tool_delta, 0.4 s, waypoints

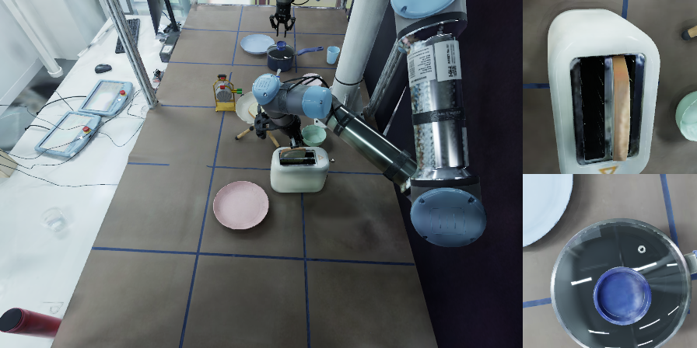R 117 790 1490, -1 100 0, 97 0 -23, 40. L 142 720 648, 41 88 22, -3 -23 97, 20. Camera 1008, 1 82 57, 100 -1 0

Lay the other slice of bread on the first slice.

R500500500500500500501 L543500545500500500499
